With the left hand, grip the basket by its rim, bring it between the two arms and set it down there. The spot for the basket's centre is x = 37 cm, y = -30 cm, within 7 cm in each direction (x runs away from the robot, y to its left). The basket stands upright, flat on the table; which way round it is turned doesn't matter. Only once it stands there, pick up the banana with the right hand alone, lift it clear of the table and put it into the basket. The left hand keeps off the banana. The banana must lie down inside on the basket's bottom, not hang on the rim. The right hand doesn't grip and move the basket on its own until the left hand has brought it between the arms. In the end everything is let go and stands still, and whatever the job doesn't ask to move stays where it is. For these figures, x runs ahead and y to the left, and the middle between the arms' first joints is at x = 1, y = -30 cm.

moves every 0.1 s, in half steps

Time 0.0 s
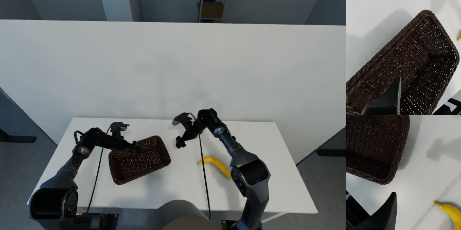C550 R520686359468595506569518570100 L456690351550584521584459466100

R526514495501496497500 L481506486497490499492
R551528490504494495500 L463512474492478498492
R572538488507490493500 L455512468489472498487
R578534491510488493500 L456510469491470497491
R578532494512486492500 L458508470492472498495
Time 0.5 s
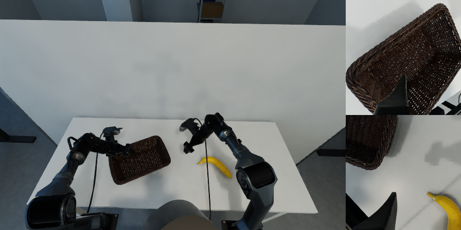C550 R530693356471596504567517572100 L450692347548585522588456479084

R554518498510490493500 L473504477494482499500
R554520498510490493500 L472504480496482498491
R563524494510490493500 L470506477495480496492
R577532492511488491500 L464508471492474496500
R557520496510490493500 L476504478493482497500
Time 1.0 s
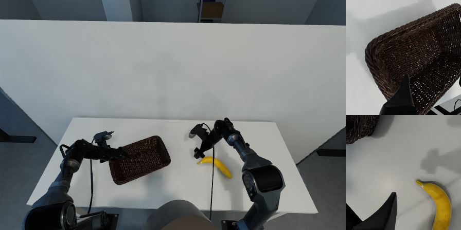C550 R544700354476597505562512577100 L442694342544586526589455497076

R557520496510490493500 L476504478495482496491
R563524494510488493500 L471506474493480497491
R577532492511488491500 L466510467492476496495
R555522497509490492500 L479506476493482497500
R553522496509490492500 L476506475495482496500
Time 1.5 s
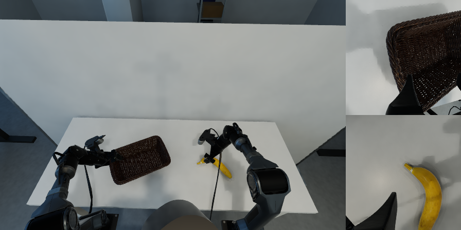C550 R555706352479598506558507581100 L436695338542586529588454510068

R553520496507490493500 L473506474495482496500
R556522494507490493500 L472508473494480494500
R550518496507492493500 L479506476494484494500
R533510499507494496500 L489502483496490498500
R518502502506496498500 L489502483496490498500
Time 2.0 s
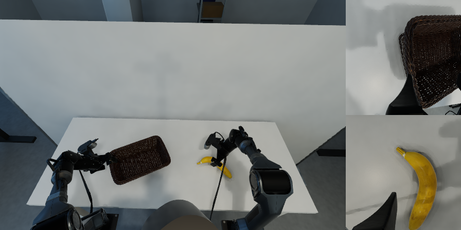C550 R564711350482598507554503584100 L431697335540586532585452523068

R509496503506498498500 L488504482496488498500
R504496502 L485506481495488496500
R502494503 L488504482495490496500
R502494503 L489504483498492497500
R502494503 L489502483498492497500
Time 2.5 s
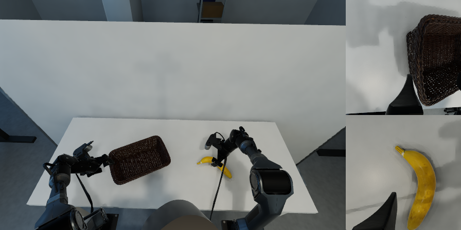C550 R565711350483598508554503584100 L427698332538586533582452531068

R502494503 L490502485498492497500
R502494503 L494502487
R503496501 L499500488
L503500491
L506498494
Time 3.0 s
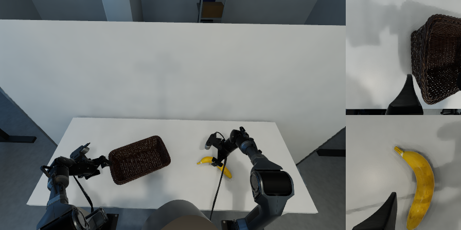C550 R565711350483598510554501584100 L425698331538586533580451535068

L506498494
L505498497
L505498497
L505498497
L505498497
L505498497
L505498497
L505500497
L503500498
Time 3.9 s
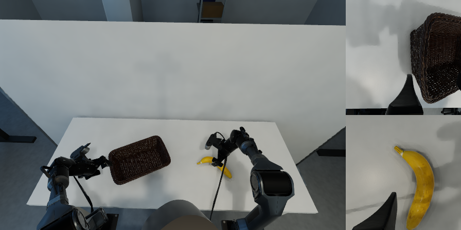C550 R565710350483598510554501584100 L426698330538586533580451534068

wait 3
L514524510
L526550521
L519546521
L517552529
L522560533
